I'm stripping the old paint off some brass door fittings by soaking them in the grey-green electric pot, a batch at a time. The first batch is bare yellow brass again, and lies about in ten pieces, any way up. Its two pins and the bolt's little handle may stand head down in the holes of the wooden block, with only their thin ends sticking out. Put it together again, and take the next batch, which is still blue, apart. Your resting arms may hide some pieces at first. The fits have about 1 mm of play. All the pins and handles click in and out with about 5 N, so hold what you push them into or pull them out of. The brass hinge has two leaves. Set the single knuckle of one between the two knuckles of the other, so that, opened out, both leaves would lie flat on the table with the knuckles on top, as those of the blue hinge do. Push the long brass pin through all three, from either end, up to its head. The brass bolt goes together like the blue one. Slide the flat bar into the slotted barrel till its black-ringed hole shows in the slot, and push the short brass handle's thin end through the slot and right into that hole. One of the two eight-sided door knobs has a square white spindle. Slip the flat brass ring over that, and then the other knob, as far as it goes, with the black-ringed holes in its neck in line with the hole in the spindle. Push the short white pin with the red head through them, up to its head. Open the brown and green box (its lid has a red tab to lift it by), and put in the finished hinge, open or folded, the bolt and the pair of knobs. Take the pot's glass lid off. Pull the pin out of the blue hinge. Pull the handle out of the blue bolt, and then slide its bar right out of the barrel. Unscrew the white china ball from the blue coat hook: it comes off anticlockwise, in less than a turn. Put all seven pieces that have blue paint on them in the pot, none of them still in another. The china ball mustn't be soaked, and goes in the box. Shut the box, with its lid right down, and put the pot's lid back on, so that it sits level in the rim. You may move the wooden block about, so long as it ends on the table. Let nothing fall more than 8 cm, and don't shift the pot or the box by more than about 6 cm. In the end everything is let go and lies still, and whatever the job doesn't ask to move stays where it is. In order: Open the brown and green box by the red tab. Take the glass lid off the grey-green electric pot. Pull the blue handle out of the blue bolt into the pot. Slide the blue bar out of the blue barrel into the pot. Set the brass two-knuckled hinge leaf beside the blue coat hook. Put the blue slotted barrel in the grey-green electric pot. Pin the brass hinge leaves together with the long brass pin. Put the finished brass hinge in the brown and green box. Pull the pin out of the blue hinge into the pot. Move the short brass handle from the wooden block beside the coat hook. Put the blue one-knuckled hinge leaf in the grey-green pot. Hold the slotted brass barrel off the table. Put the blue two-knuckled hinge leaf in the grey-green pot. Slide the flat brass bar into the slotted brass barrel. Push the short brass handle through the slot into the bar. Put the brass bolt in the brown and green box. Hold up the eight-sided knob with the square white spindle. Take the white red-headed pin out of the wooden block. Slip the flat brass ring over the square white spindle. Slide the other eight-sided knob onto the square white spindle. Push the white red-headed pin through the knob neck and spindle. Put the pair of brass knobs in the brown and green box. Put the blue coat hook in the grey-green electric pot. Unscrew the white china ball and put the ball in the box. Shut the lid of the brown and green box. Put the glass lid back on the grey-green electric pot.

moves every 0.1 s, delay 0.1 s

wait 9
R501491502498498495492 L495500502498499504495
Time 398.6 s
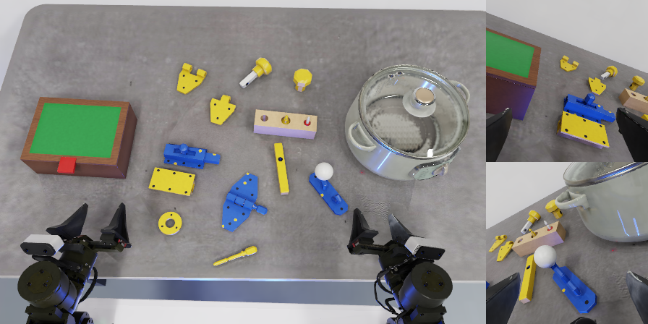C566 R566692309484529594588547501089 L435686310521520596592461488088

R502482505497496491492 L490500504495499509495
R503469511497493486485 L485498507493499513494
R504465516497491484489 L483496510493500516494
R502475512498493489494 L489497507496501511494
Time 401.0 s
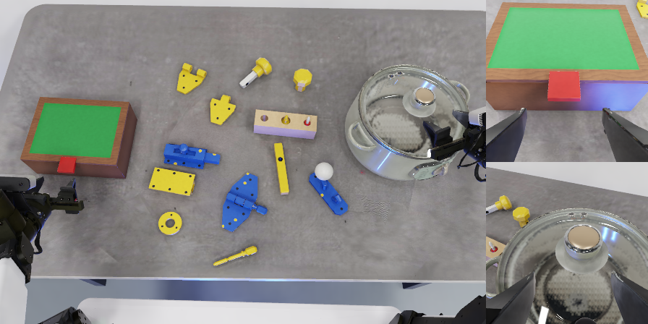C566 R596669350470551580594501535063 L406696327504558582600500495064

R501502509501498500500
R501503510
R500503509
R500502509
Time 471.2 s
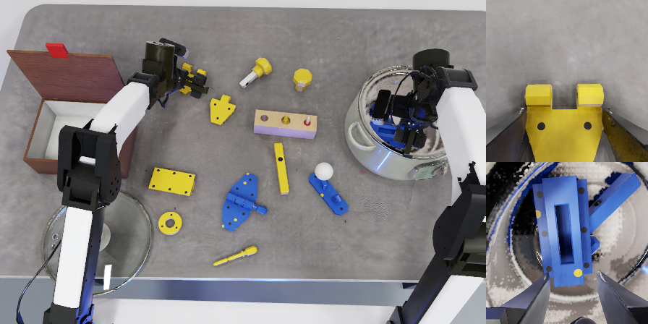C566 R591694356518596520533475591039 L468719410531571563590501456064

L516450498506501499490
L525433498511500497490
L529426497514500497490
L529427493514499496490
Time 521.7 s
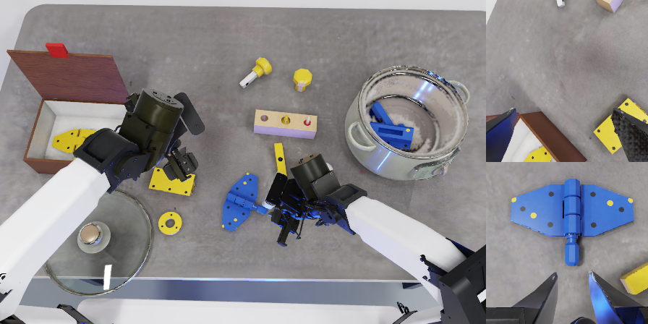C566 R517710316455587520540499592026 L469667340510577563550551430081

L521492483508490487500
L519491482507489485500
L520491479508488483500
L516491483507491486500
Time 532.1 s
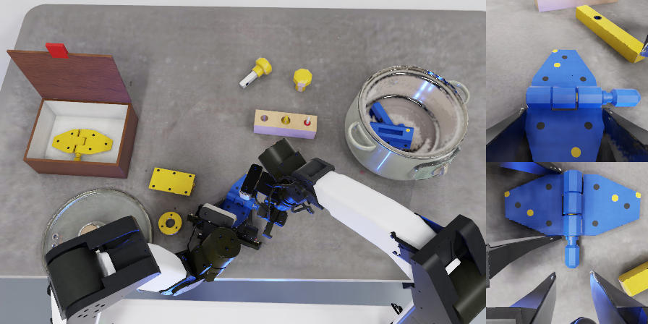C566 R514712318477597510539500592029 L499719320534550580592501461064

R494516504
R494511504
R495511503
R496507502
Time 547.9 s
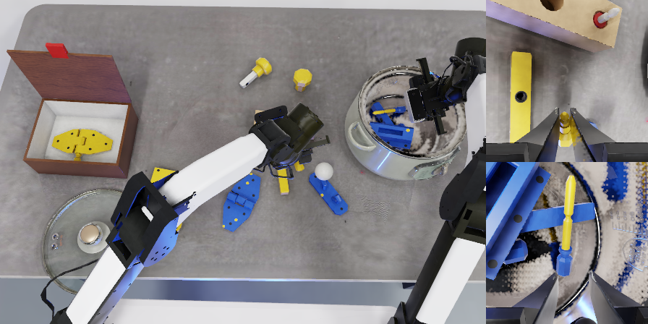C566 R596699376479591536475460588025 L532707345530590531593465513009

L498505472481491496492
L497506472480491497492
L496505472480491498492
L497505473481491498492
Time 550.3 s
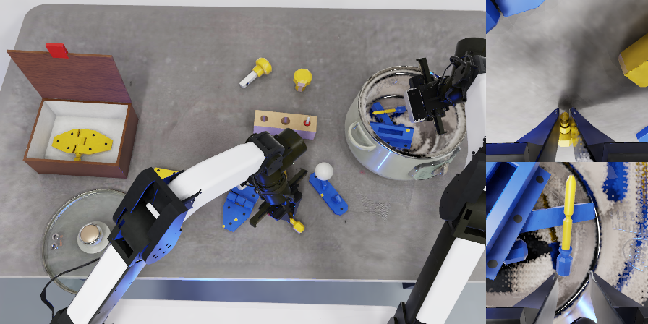C566 R596699376479591536475460588025 L529719312535587465572499570009

L499502498499500501514
L498502498499500501514
L498501498499500501511
L498501499
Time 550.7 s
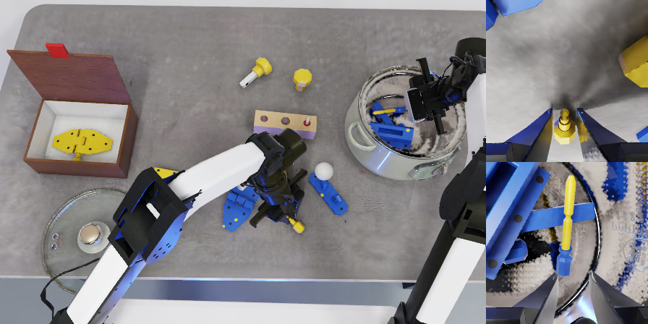C566 R596699376479591536475460588025 L529719312535587465572499570020

L498501499
hold
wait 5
R500488500 L497493503
R499476501 L494486506
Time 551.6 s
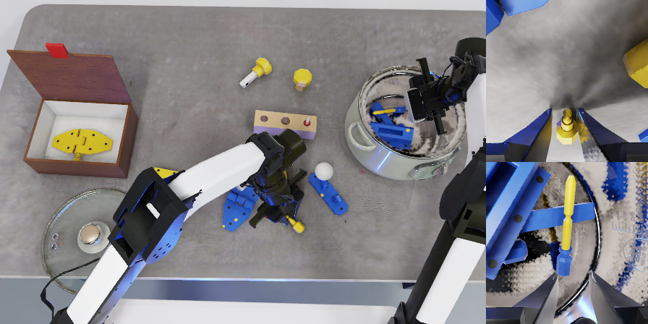C566 R596698377479591536475459588025 L528719312534587464572501570021

R494466499 L488479513501499500500
R489465497498499500500 L483474518502498499500
R478473495498497499505 L476475521503496500518
R470481494498495498505 L472480523503494501518
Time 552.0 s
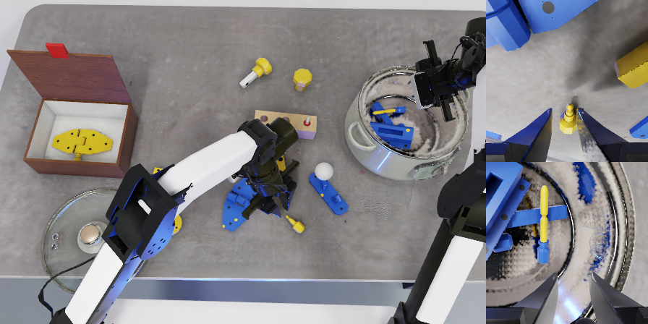C566 R593686378479590537474458587026 L523713316534587465569502572025

R472487495498496497500 L474486520503495501510
R471485495500496497513 L472490519503494502515
R469486494501495497513 L470489518504494502514
R465487494501494497507 L467489520504493502508
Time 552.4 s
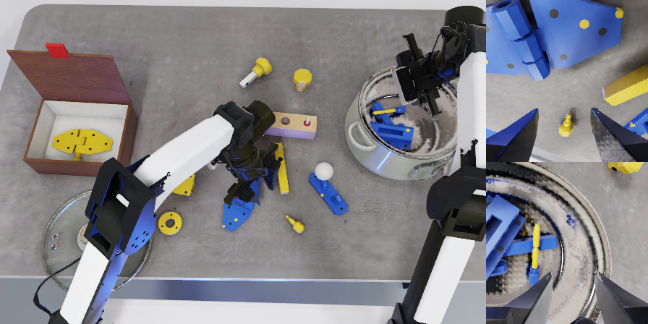C566 R582681377478591535466460585038 L512709323534589470563502578048

R464489492501494497513 L466489520504493502515
R466490490501495497512 L465490517503493502515
R466488490501495497507 L465490516503493502509
R466487490502494497513 L464490514504493502505
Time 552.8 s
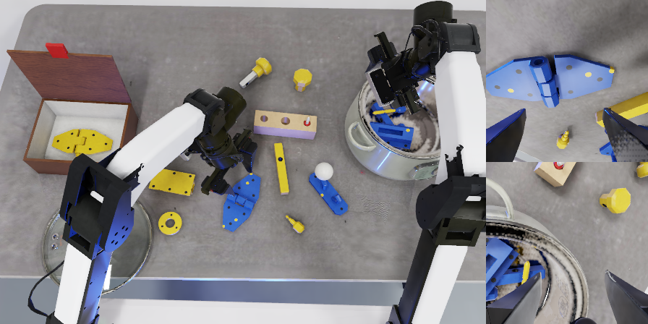C566 R567676374478591534458460581053 L499706330534591476554502584066

R466488488501494497513 L463490513504492503500
R467487487502494497507 L464490513504492503500
R467490486501495497513 L463490511504492503500
R468490485501495497512 L462491508504492503500
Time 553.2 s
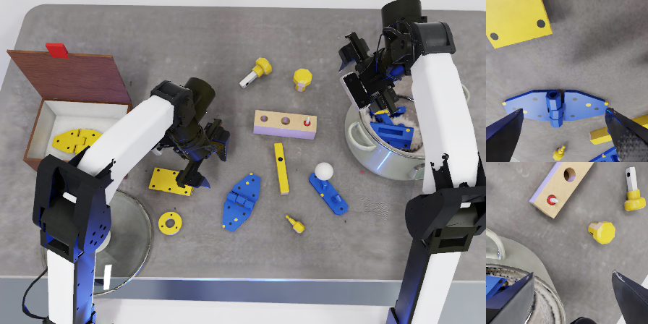C566 R555673371477591533450459577065 L487704334533593481546502589069

R469491484501495497507 L462491508504492503500
R470498483500495497506 L462491507504493503500
R471503483499494496506 L461492505503493504500
R472506485498494496500 L462492503503492504500
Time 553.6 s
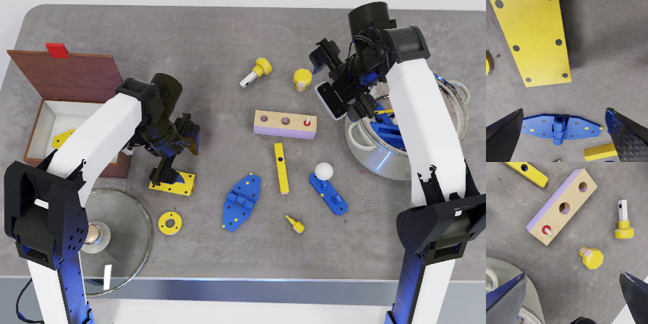C566 R540670364477592532442461571079 L471701337530594487534502594069

R473512485497495496500 L465495500503493503500
R474518483495495495500 L469498499503493503500
R475522483494495495500 L471499499503494503500
R476523482494495495500 L481503500503496503500
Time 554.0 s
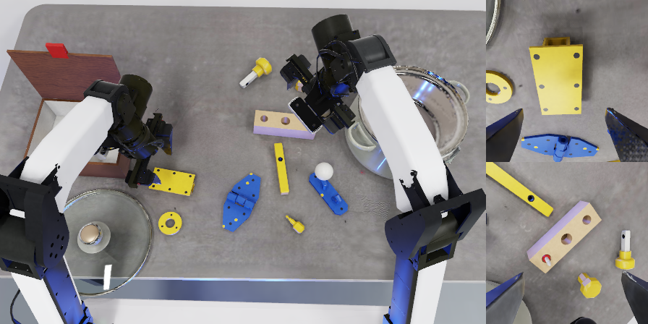C566 R529675358478594525434466567081 L458701336527596491524503597069

R477524480494495494500 L489507501503497502500
R477524480495494493500 L494510501503498501500
R477524478495494493500 L496505502503499500500
R479524477495494493500 L497499504503499500500
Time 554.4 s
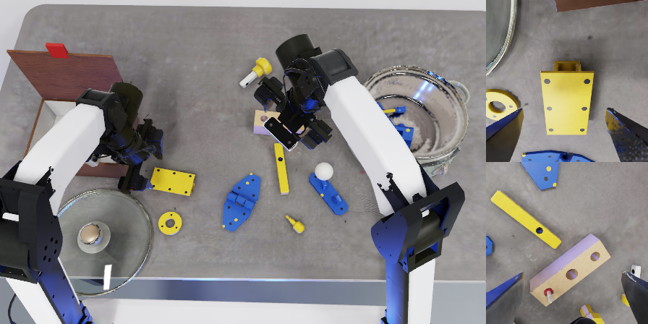C566 R519683351482597517426476563081 L453705335525596492520503598069

R479523477495494493500 L499496504
R480522477495494493500 L499496503
R481523475495494493500 L500496503
R483523474496494492500 L500496503
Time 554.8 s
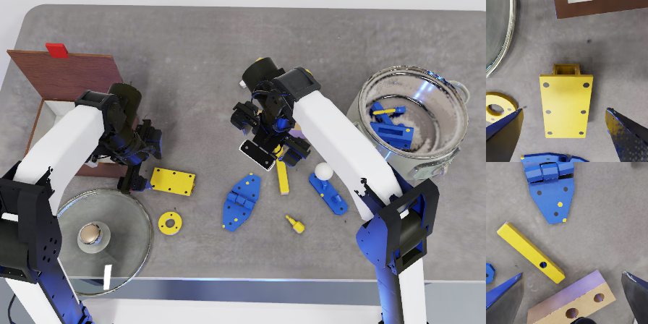C566 R511690344487599510420484558081 L453705335525597493520502598069

R485523475496494493500 L499497502
R488521479497495494500 L499498501
R492519483498496494500
R494515487499497495500
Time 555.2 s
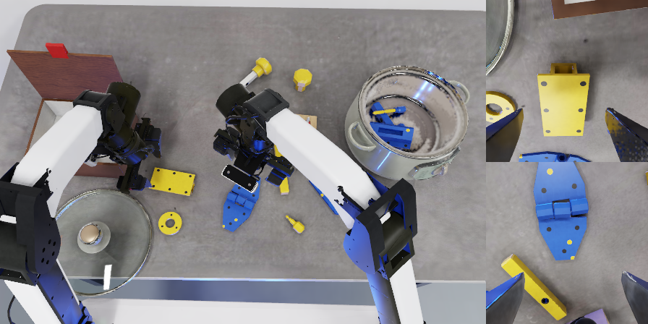C566 R504699333495600503414494551081 L453704336525597494520501598069

R497510492500498497500
R499510495500499498500
R500511497
R500510497500499498500
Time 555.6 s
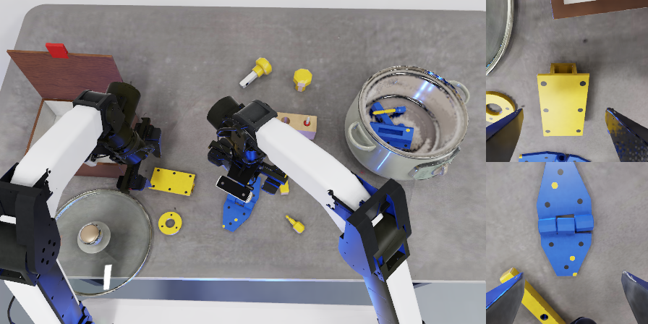C566 R502702330497600502413497549081 L453704336525597495520500598069

R500509497
R500509497
R500509496500499498500
R500509497
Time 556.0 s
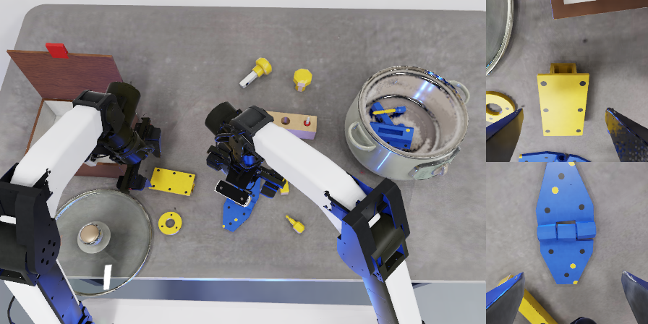C566 R501706329498600501412498548081 L453704336525597495520500598069

R501507497
R501505499
R502503499
R502502499
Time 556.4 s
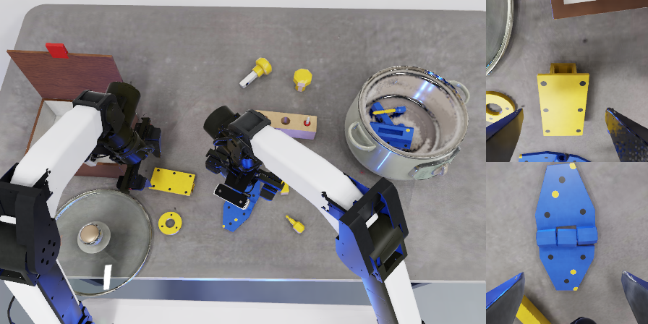C566 R501707329498600501412498547081 L453704336525597495520500598069

R502502499
hold
hold
hold
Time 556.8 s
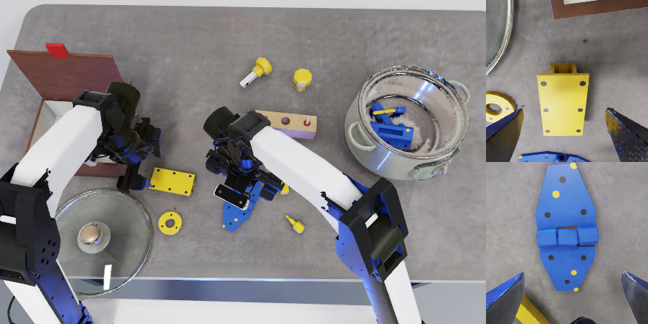C566 R501708328499600501412499548081 L453704336525597495520500598069

hold
hold
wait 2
R501510500 L503510500
R501518500 L505517499
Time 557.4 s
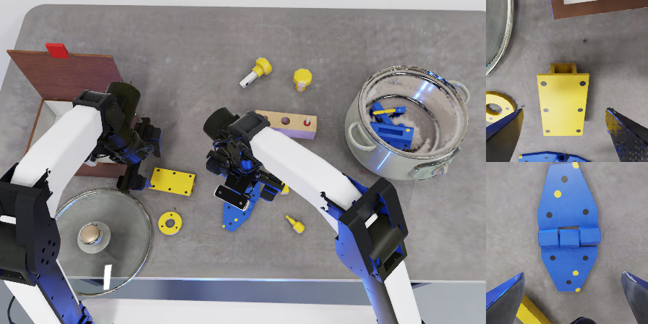C566 R501708328500600501412499548081 L453704336525597495520500598069

R500520501 L506520499
R500516502 L505517500
R500514502 L504514501
R500512502 L504512500
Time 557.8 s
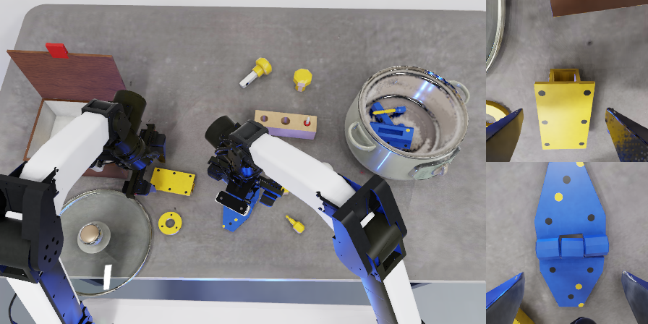C566 R502715328500600501412499548081 L455710335525597495520500598069

R500511502 L504511500
R501507501 L503507500
R501507501 L502507500
R501508501 L502508499
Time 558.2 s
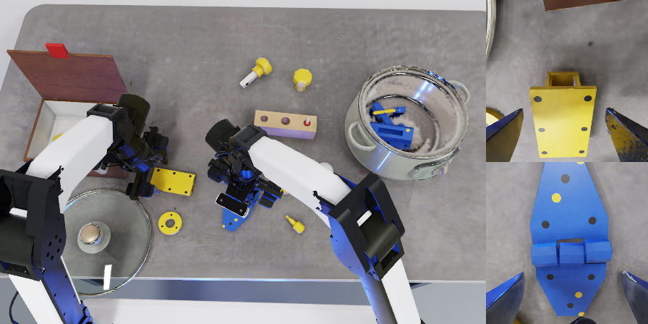C566 R501718328499600501412499548081 L456713336525597495520500598069

R501509501 L503510499
R501509501 L503509499
R501506502 L502506499
R501503502 L501504500
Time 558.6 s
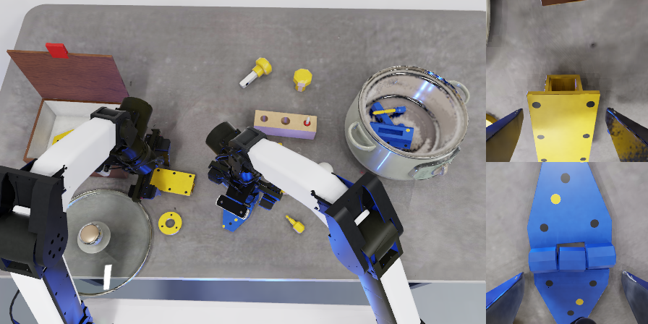C566 R501720328499600501412499548081 L456716335525597495520500598069

R501501501499500499460 L501503500499500500460
R501501501499500499460 L500502499499500500460
R501501501500500499460 L500501499499500500460
R501501500500500500460 L501501500499500500460
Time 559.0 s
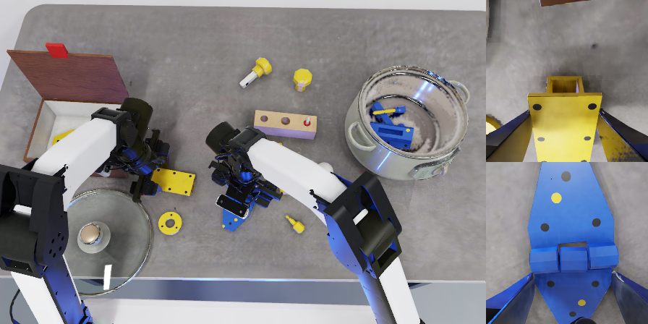C566 R502721328500600501412499548064 L456716335525597495520500598052

R501501501500500500460 L501501500499500500460
R500501501500500500460 L500501500500500500460
hold
hold
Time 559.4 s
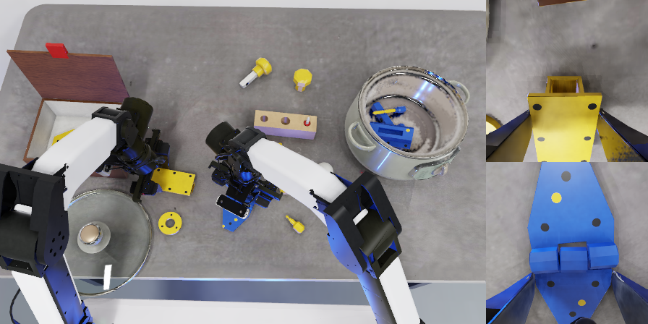C566 R502721328500600501412499548064 L456716335525597494520500598052

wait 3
R500491501
R499482501
R498465501504500503490
R496452501506500506490
R494440502510499509490
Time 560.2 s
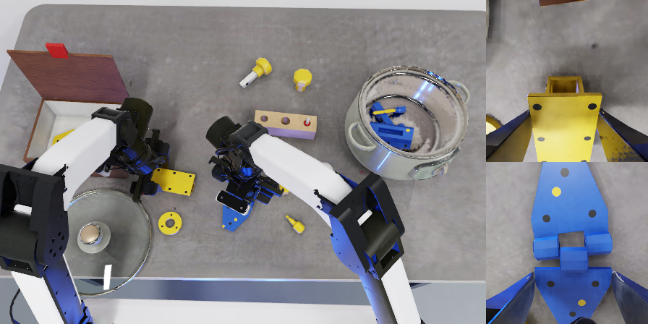C566 R502714329498600503412497548064 L456716335525597495520500598052

R494437502511499510490
R496434500512499511490
R499433498512500512490
R504437500512500511490
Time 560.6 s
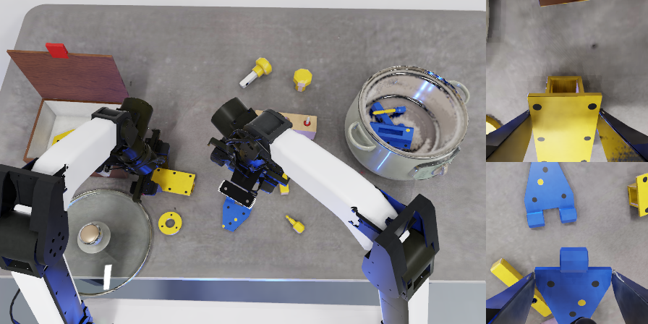C566 R500692331486598517414480546064 L456716335525597495520500598052

R507442502512500510490
R515459513509501506490
R521472522508502502490
R519484521505502500490
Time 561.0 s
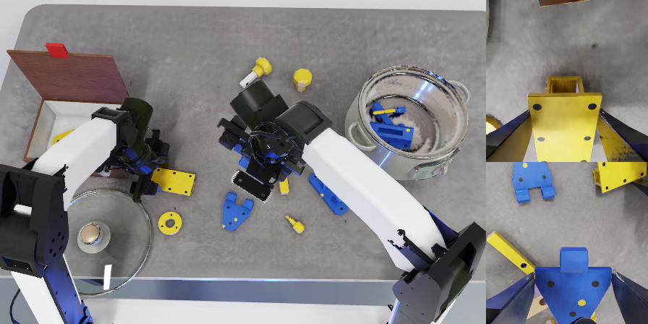C566 R504675333478593529417466544064 L456716335525597495520500598052

R521488521504502499490
R522491523504502498490
R526494526504503497490
R518494517503502498490
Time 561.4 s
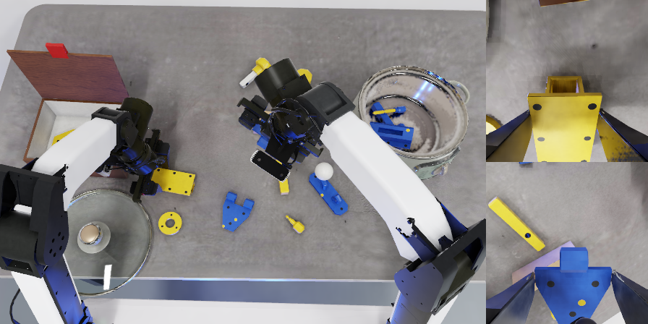C566 R512672341481592533417466545064 L456716335525597495520500598052

R518494515502501499490
R522494519502501498490
R529494524503502497490
R519495516503501498490
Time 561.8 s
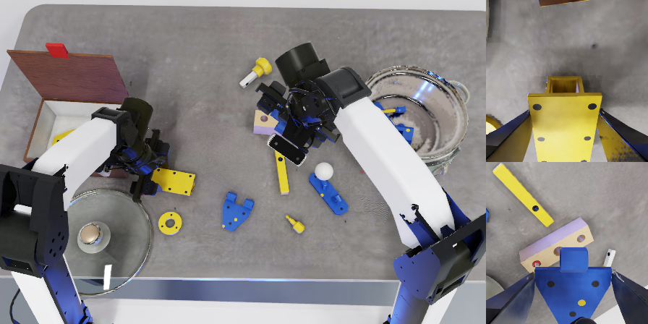C566 R521672349485592536418469547064 L456716335525597495520500598052

R519494513502501498490
R524494516502502498490
R532495520503503497490
R521495514502501498490
